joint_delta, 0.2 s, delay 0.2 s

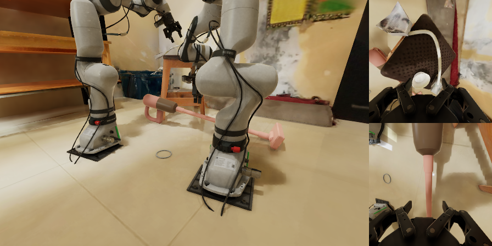R joints 16 10 17 -123 1 118 -62, 403 -47 168, -25 -8 -97, 97 4 -25, 89. L joints -11 -1 7 -88 -19 109 -70, 632 201 565, 35 -33 -88, 85 -29 44, 89. Camera -586 -405 415, 86 39 -34, 41 -91 0

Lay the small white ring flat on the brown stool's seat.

L492400477370532509470499
